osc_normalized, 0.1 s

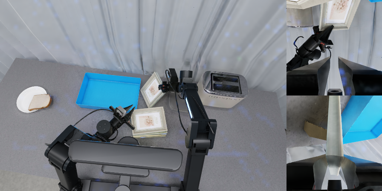R 552 -129 161, 41 62 -67, -39 78 49, 21. L 388 22 206, 79 -62 -3, 62 79 0, 14. Camera 71 -45 1000, 44 2 -90, 7 -100 2

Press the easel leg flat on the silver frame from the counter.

[-0.003, -0.031, 0.141, 0.000, 0.005, -0.001, 1.00, 0.000, 0.000, 0.000, 0.000, 0.000, 0.000, 0.69]
